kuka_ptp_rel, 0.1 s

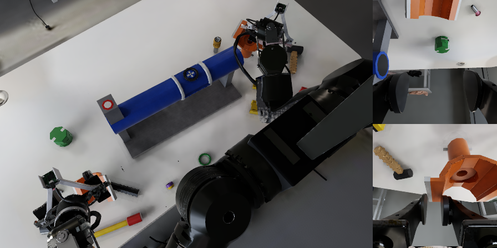R joints 22 0 28 94 -22 -31 -75, 333 -367 141, 32 -63 -71, 89 45 0, 23. L joints 54 -61 -47 116 -67 -2 43, 228 367 220, 70 -4 -71, 6 100 0, 71. Camera -6 206 852, 30 -21 -93, -58 -82 0

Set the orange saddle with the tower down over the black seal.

R: PTP_REL {A1 0.35, A2 0.07, A3 -0.32, A4 1.66, A5 -1.00, A6 0.95, A7 -1.73}
R: GRIP(10.5)
L: PTP_REL {A1 -0.40, A2 0.32, A3 0.54, A4 0.70, A5 -0.47, A6 0.92, A7 -0.28}
L: GRIP(63.9)
